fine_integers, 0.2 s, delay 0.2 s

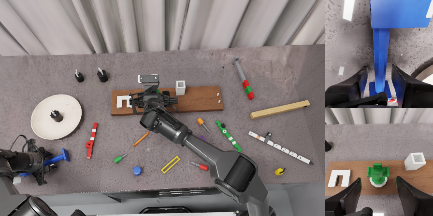R 421 30 130, 71 1 -70, 2 -100 0, 60. L 219 407 22, 23 -24 -94, 92 37 13, 42. Camera 2 9 852, 45 -1 -89, -3 -100 0
42091,2972,12996,-28947,-234,-12046,6034,21917,40703,2162,15932,23106,-1028,4181

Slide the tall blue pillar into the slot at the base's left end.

42088,2972,13020,-28927,-229,-12053,6080,21926,40715,2276,15933,23106,-1026,0
